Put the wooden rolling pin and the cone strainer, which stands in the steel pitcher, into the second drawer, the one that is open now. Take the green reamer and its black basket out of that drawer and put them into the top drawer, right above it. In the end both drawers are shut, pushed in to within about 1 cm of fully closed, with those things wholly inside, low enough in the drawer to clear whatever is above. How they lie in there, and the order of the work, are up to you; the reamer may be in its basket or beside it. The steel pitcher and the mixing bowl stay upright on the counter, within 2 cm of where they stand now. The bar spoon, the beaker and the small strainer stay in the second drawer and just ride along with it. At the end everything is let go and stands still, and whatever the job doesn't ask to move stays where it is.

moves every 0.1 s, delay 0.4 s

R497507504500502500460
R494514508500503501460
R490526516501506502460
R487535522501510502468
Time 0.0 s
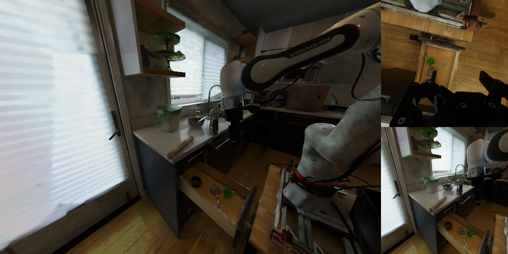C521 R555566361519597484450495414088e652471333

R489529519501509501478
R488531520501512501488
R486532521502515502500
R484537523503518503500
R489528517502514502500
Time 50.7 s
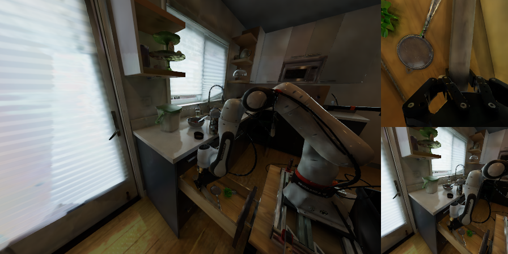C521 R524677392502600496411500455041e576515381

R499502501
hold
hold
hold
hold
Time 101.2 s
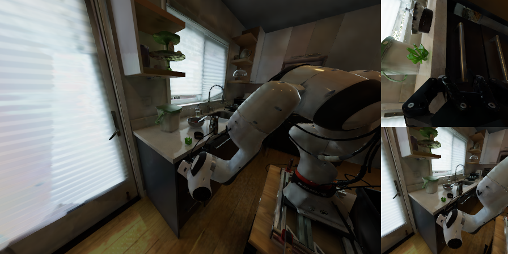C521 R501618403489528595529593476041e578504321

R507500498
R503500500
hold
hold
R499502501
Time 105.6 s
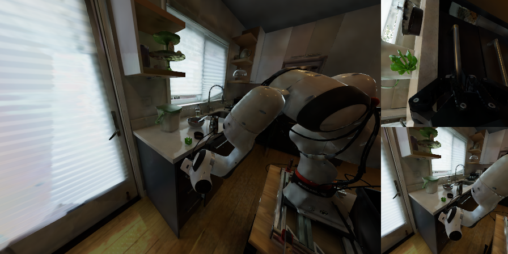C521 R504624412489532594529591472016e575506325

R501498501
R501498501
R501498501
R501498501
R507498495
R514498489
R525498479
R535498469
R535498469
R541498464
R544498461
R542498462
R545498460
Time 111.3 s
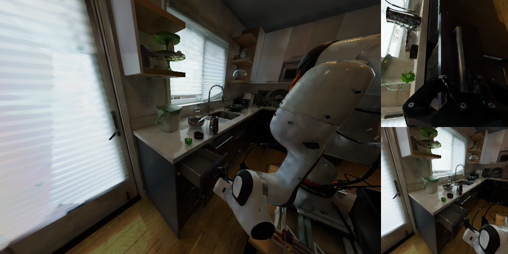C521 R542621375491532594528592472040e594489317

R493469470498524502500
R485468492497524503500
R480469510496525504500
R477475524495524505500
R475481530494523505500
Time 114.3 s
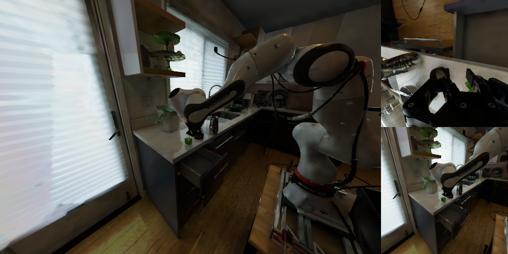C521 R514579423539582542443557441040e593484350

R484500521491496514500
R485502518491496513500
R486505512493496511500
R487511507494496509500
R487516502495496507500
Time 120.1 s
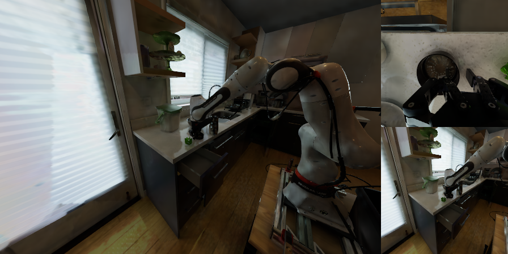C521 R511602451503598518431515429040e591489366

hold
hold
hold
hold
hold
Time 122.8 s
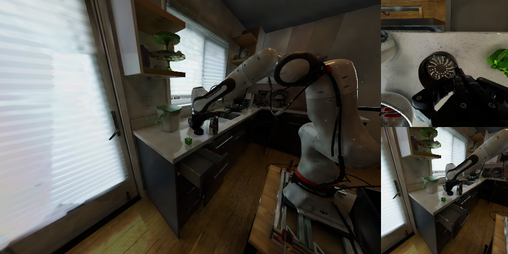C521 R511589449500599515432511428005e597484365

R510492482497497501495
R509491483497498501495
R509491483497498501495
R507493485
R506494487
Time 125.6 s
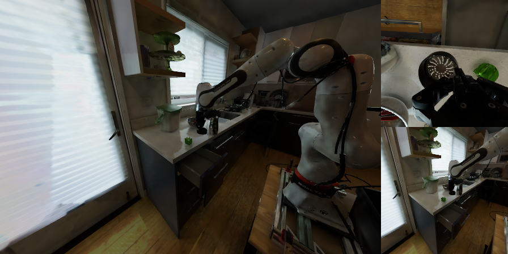C521 R517585440497600509436505423005e606478362

R515503458500500504495
R517506453501501503495
R514504464502501502495
R513509465504502501495
R511514467506504499495
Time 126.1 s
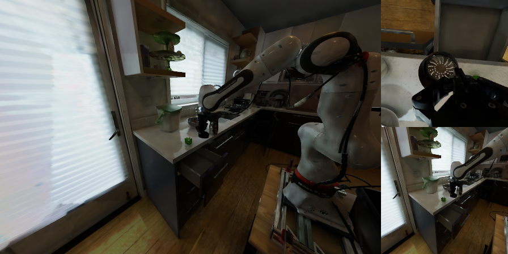C521 R520588429495600506438501422005e611475359

R510521464507505498495
R505529466508505497495
R500535472509505496495
R496540478510506496495
R495531489508505497495
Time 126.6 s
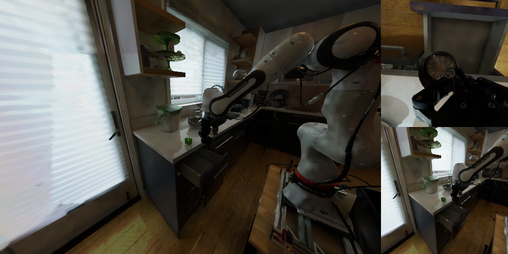C521 R524593415496600507436502423005e617473356

R493535495506503499495
R491539500504501500495
R491545501503501501495
R492536501
R491538503
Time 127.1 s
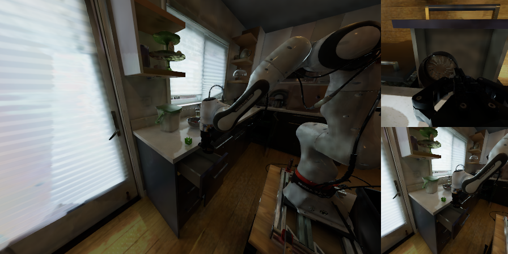C521 R525605404502599514432512428005e613474355

R489540506
R488541508
R488534508
R485531509
R483527510
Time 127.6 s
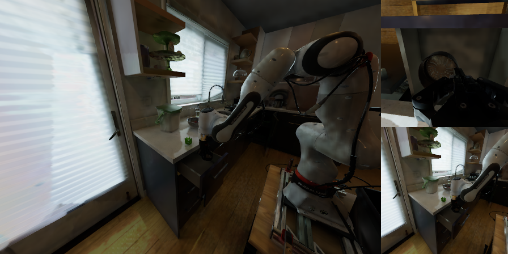C521 R524618404503599516432514428005e603479356

R483523509
R484521509
R485519508
R486516506
R487514506
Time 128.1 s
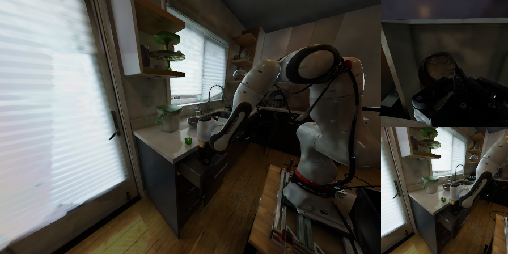C521 R522630406503598517431514429005e594484357

R488512505
R489512505
R489512505
R490509504
R491507503
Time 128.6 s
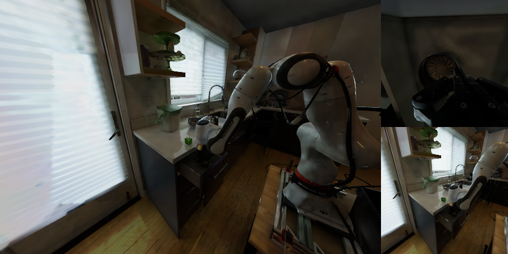C521 R520635408503598517431515429005e589488359

R491504502
R492503501
R492502501
R493503501
R494503502
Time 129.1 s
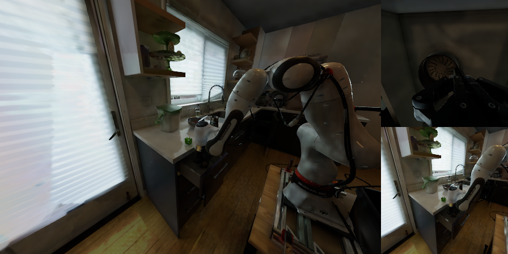C521 R519638409503598518431515430005e587490360

R496502502
R498502501
hold
hold
hold
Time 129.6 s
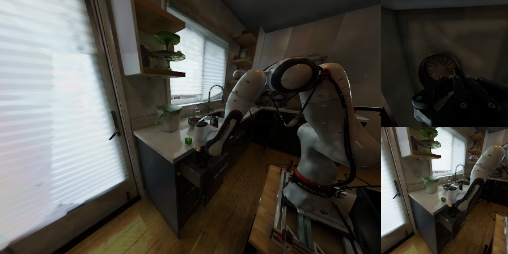C521 R517638409502598517431514429005e587491360

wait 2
R501498500500500500525
R501498500500500500525
R501498500500500500523
R501498500500500500513
R502490500
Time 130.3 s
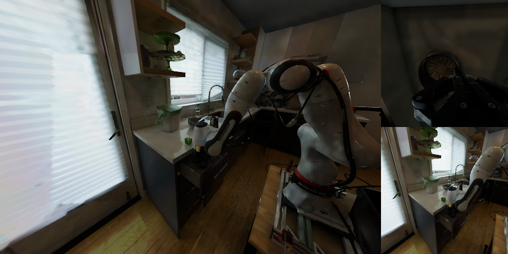C521 R517639410502599517431513429005e586491361

R504482500
R506467500
R510455500499501499500
R514445499492504502540
R516440497486507505540
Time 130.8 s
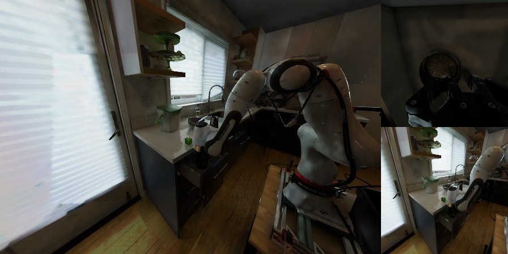C521 R516638410501599517431513429030e587491361

R515439498481510508540
R514439498480512509537
R509439499480515508527
R505440499481516507518
R496438501484519505508
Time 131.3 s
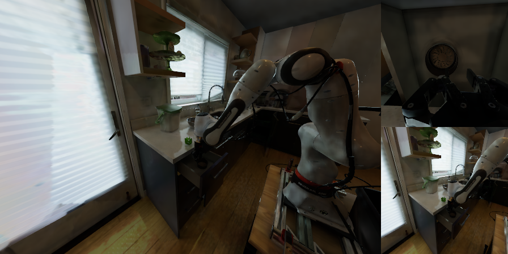C521 R515623411497599510427505432047e595484361

R488436505486521503500
R480437509490524500500
R475439513493526497500
R471447517497527492500
R470455520500528489500
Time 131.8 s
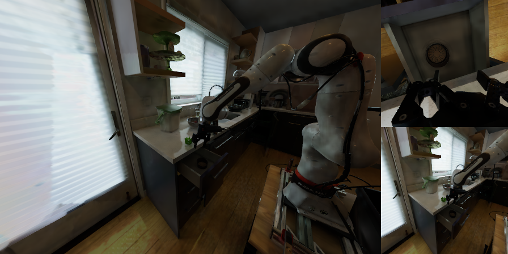C521 R516601414485598489416481449080e609477362

R470466526505527485500
R469476529508526483500
R475493525507521484500
R482506521506516486500
R489513518505512489500
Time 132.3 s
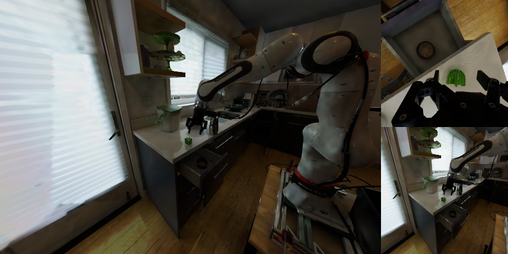C521 R506578418482598487405479477080e611476362

R495515517505509490500
R497512515505508491500
R498510513505508491500
R499507510505507492500
R500505508504506493500
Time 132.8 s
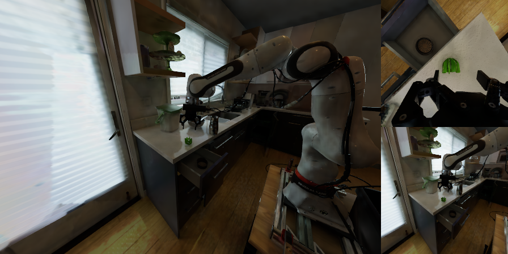C521 R498574424492600494401491495080e602481364

R502504507504505494500
R504503507504504494500
R505502507504504495500
R505502506503504495500
R503502504502503496500
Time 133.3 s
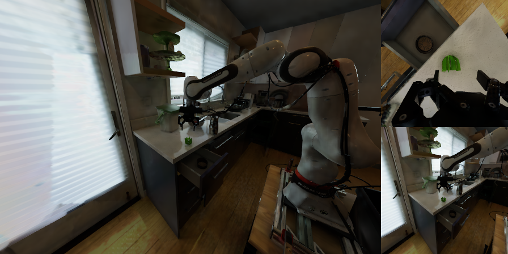C521 R496577426496600497400496499080e598483365

R501502503501502497500
R500502502
hold
hold
hold
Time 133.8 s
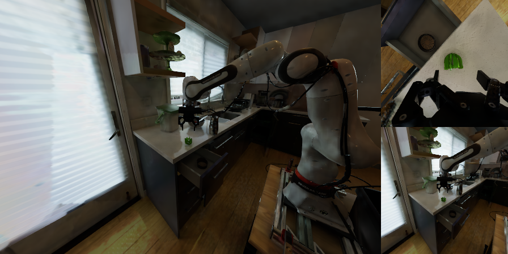C521 R497577427499600499400499502080e597484365

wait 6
R500508499
R500516499
R500531499
R499540499
R498540500
R498537499
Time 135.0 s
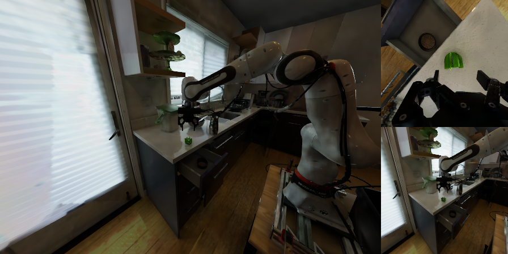C521 R497578428501600500400501503080e596485366

R497531499
R497525498500499503500
R497521497500499503500
R497518497500499503500
R497515497500499503500
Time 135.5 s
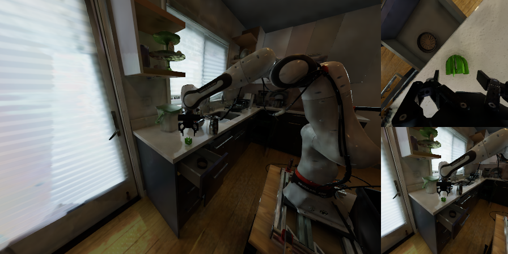C521 R497589428503600500400503503080e593488367

R498514498500500503500
R498514498499500503500
R498514498499500503500
R498513497499500503500
R497510497499500503500
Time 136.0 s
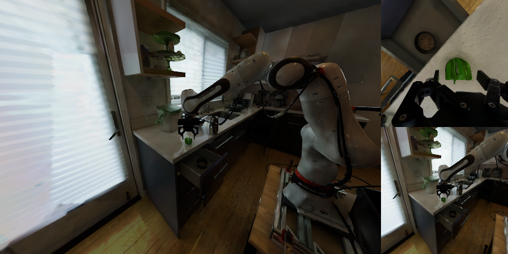C521 R497596428503600500400503503080e591489367

R497507497499500503500
R497505497499500503500
R497504497499500503500
R497504497499500503500
R498504497499500503500
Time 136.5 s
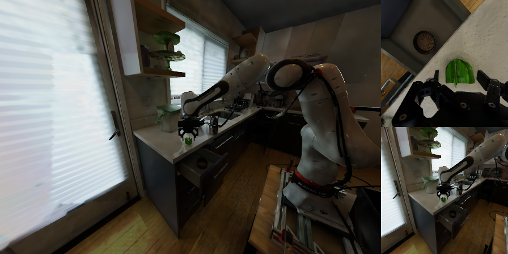C521 R497599428503600501400503503080e590490368

R500503498
hold
hold
R501498500
R501497499
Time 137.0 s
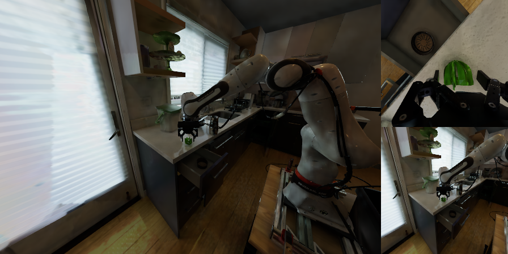C521 R496600428501600501400501503080e590490368

R501497499
R501497498
R501498499
hold
hold
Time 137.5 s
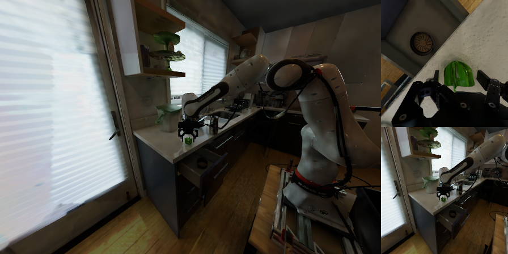C521 R496600428500600500400500503080e590490368

hold
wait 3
R500500500500500500460
R500500500500500500460
R500500500500500500460
R500500500500500500460
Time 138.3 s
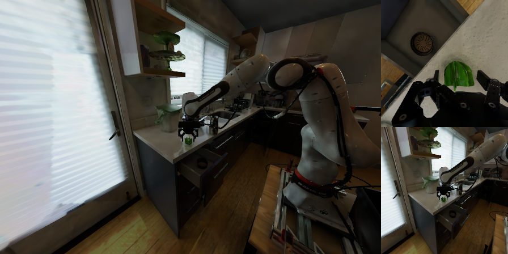C521 R496600428500600500400500503080e591490368

R500500500500500500460
R500500500500500500460
R500491500500500500460
R500483500
R500467500
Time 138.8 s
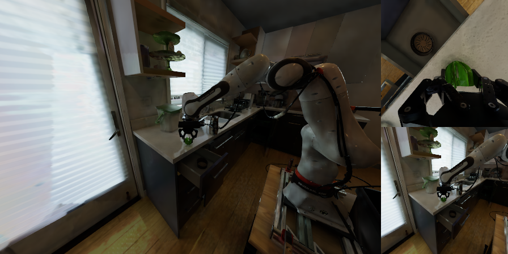C521 R496600428500600500400500503057e591489368

R501455499
R506458493
R510468490
R512480487
R513491486500500498490
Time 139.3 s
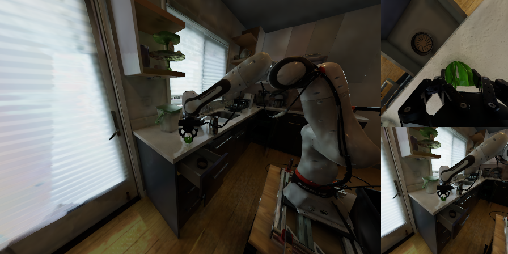C521 R496596427499600500400499503057e592488367

R513496487
R512497489
R511496490
R510495491
R509494491
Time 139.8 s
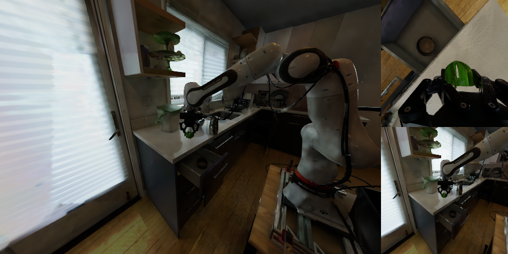C521 R498585424498600498400498502057e598484365

R508494492
R507495495
R505497497
R504498499
R503499500
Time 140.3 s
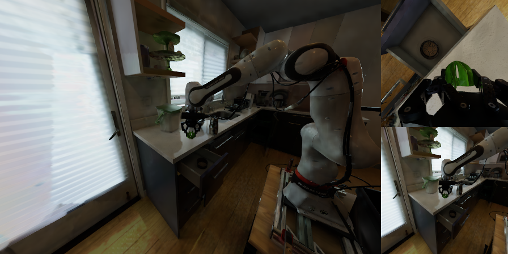C521 R501584420498600497400498501057e600482363

R502499501
R502499501
hold
hold
hold
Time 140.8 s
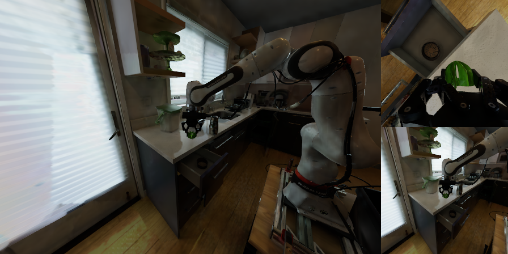C521 R502584419499600497400499501057e602481363

hold
hold
hold
hold
hold
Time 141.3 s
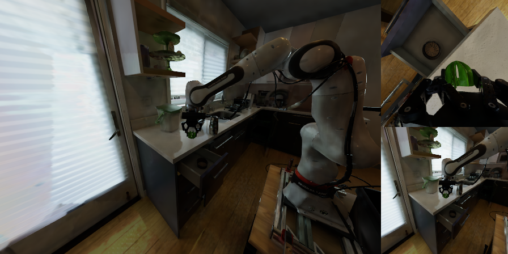C521 R503583419500600499400500503057e602480362

hold
R504505493
R508509487
R514516477500499501490
R517521471
R514517476
R516520474
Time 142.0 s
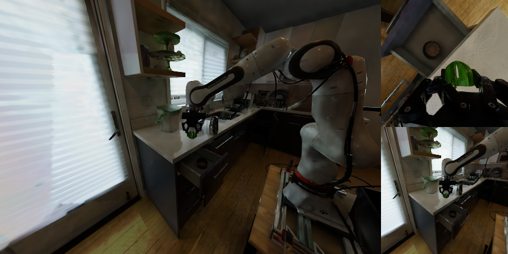C521 R503584419500600499400500503057e602480362

R516522473
R517525472
R516531471
R515535473
R513536475
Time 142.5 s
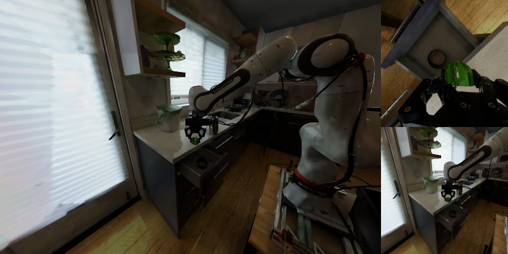C521 R509591410501600498400501502057e606478359

R507540482
R501543488
R495544493
R491549498502501501490
R488552501
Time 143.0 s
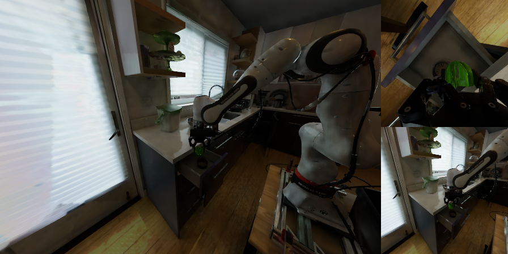C521 R516603399501600498400501501057e607477357

R487550503
R488539504
R488533504
R487528504
R486525503499502502490
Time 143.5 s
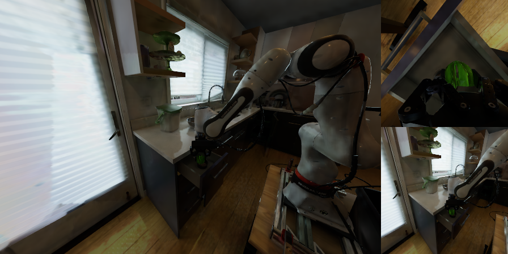C521 R517619396501600500400501501057e601480358

R486523503499502502490
R486521503499502503490
R486518503499502503490
R486517503499503503490
R486516503498503503490
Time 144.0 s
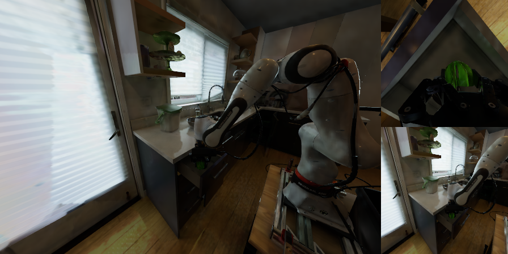C521 R518629396502600501400502501057e594484360

R486515503498503503490
R487515503498502502490
R487512503499502502490
R487509503499502503490
R487507503499502503490
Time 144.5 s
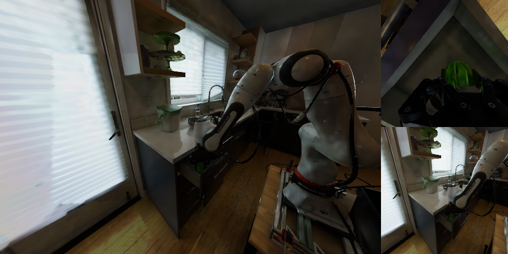C521 R517634396502600501400502501057e591487360

R488506503499502503490
R488505502498502503490
R488506502498502502490
R490505503
R493505503
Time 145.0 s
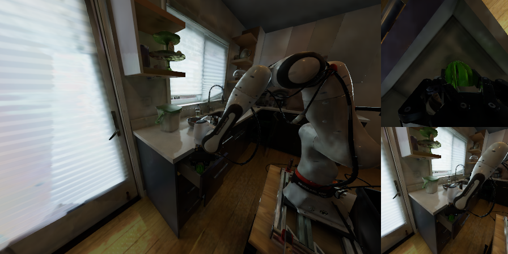C521 R517636396502600501400502501057e590488361

R496503502
hold
hold
R501498499
R502498499
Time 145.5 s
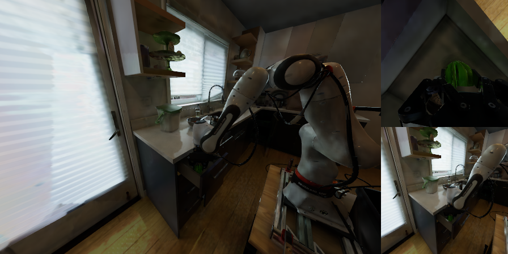C521 R514637397500600500400500504057e589490362

R502498500
R502498500
R502498500
R502498500
R502498500
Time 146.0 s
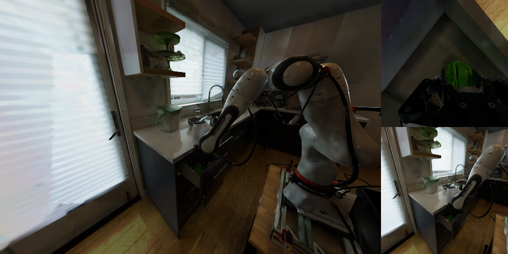C521 R514638397500600500400500503057e588490362

R502498500
R502498499500500500519
R502498499500500500519
R502498499500500500519
R502498499500500500512
R503491499
R503483499
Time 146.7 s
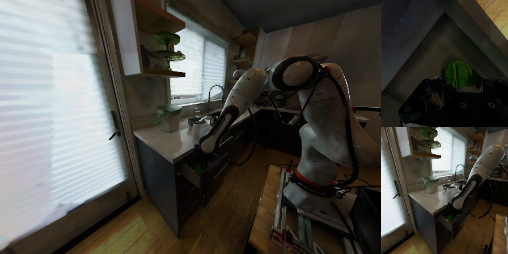C521 R514638397500600500400500503060e588490362

R503468499
R504456499
R509446498498492502464
R515441497497485506464
R528444493495479507468
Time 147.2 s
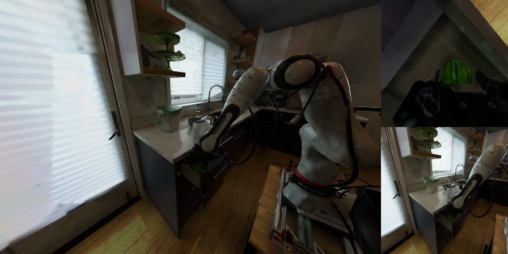C521 R513635397499600500400499503076e590488362

R539447489495476508478
R546456484495476506488
R548464481496476505500
R543473480497480503500
R543480478499480502500
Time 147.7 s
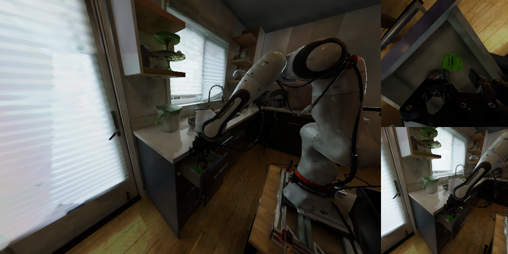C521 R515617397493600496401493489046e602480359

R544485477500480501500
R541488478500482500500
R542493476500481499500
R542496475501481499500
R539499476502482499500
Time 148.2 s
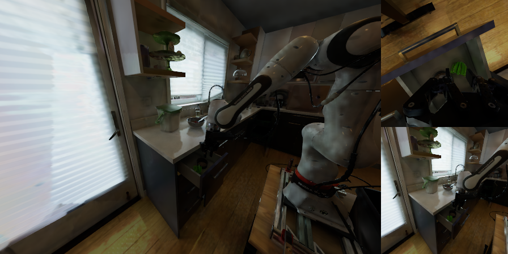C521 R530605392490599490409486462039e621472354

R538506476503481498500
R537512475505480496500
R532513479506482496500
R525523484507480495500
R518530490509480495500
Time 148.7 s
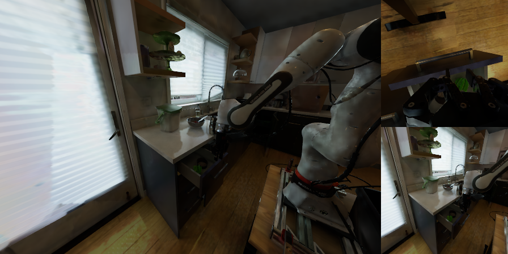C521 R544605383493599487420487442039e633469349

R511529496508482496500
R503532500506488497500
R497531503504493499500
R493529505503496499500
R493527505502497499500
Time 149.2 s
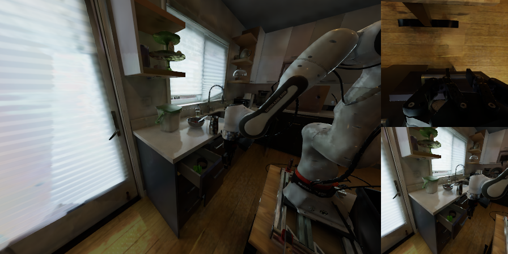C521 R555611375501600492435494424039e636469346

R492523504502497499500
R491519504
R490516504
R490514505
R489514505
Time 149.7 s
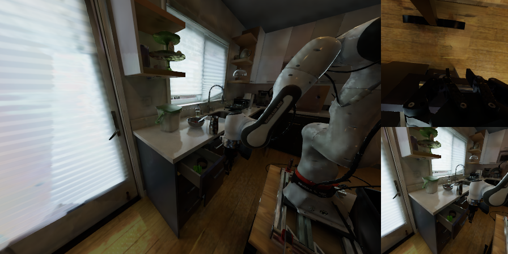C521 R557621375504600495441498420039e629470349

R489514505
R489512505
R489509504
R489506504
R489504504
